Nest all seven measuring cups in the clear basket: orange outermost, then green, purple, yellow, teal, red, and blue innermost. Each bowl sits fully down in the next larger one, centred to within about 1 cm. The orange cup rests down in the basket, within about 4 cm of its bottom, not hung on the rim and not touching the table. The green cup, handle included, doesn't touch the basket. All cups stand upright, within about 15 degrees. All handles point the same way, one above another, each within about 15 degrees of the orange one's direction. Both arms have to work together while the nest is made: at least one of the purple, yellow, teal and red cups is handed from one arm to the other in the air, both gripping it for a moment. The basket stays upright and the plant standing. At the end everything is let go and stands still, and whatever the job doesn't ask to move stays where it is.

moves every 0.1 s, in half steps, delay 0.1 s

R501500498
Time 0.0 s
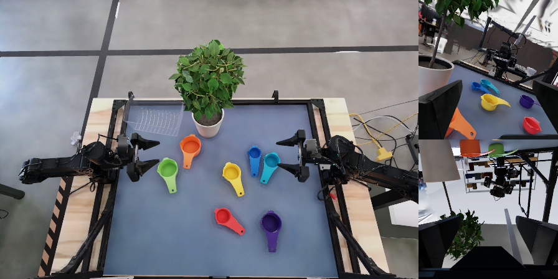C565 R564714333401506510490493401080 L461707333598493516513466407080

R497498495501498496500
R494496490501494490500
R492492483502492486500
R489494479503490480500
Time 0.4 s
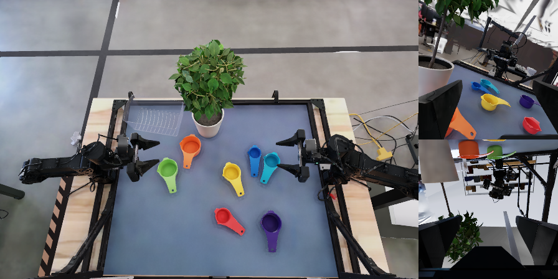C565 R564713331401510508492494401080 L461707333598493516513466407080

R487494472504486476500
R485490469505486472500
R480490464508482469500
R478492459511480466500
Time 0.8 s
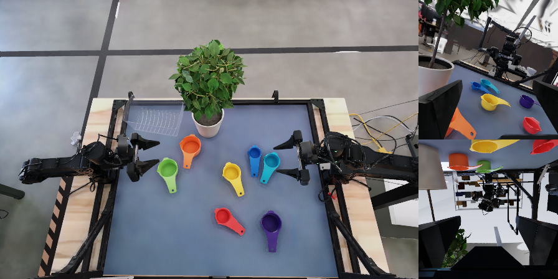C565 R561712325404527499501498400080 L461707333598493516513466407080

R475496454514476462500
R474500448516472461500
R473502445519472459500
R473504437521468458500
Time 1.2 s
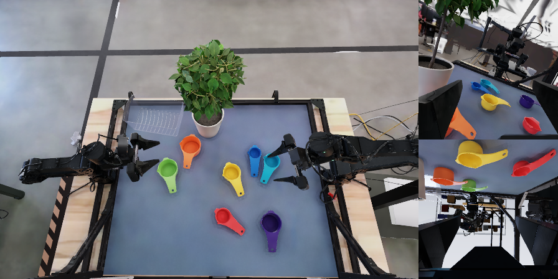C565 R556711316416552487518505402080 L461707333598493516513466407080

R472508431525466459500
R473516427529462460500
R477520422531460461500
R482526419533458461500
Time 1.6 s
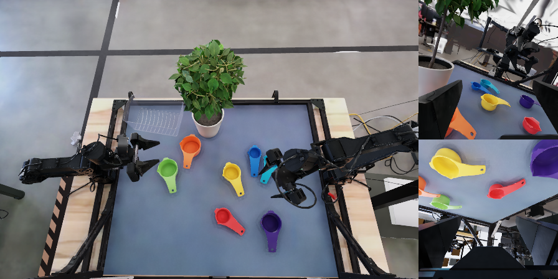C565 R551715302440578481545513412080 L461707333598493516513466407080

R489532415535458462500
R495534414534456463500
R501538416536456466500
R505542417535456468500
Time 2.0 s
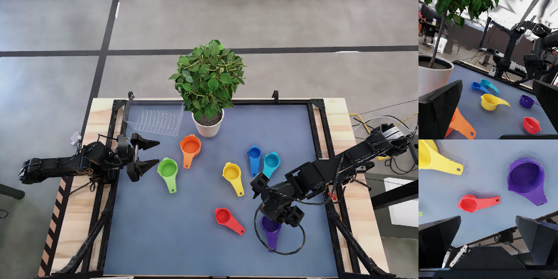C565 R549721285469594488573515433080 L461707333598493516513466407080

R513544419534456472500
R517544426534456474500
R522542431531460477500
R524542438530462479500
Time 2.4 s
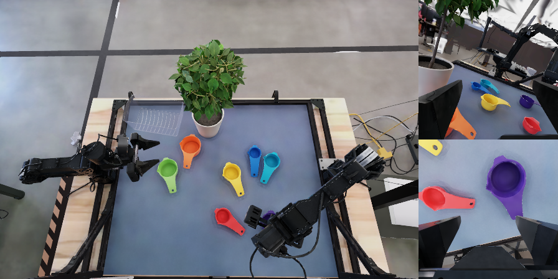C565 R552730270490599505592511462080 L461707333598493516513466407080

R529540445528466480500
R528536456525470484500
R524530463520474487500
R518524472515478489500
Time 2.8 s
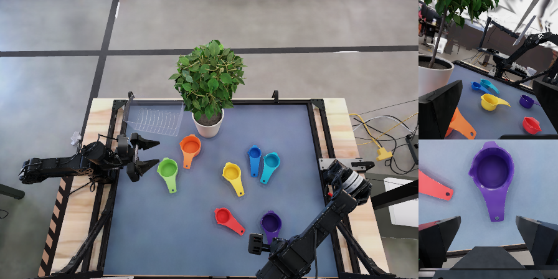C565 R558737259499598521599504485080 L461707333598493516513466407080

R516516479512484493500
R509510490507492496500
R503504497
hold
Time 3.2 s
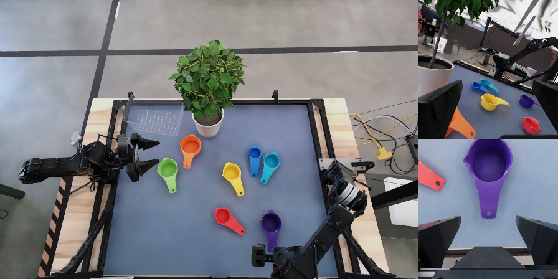C565 R560741256501596528600500495080 L461707333598493516513466407080

hold
hold
hold
R500512500500498500487
R500526500500498500487
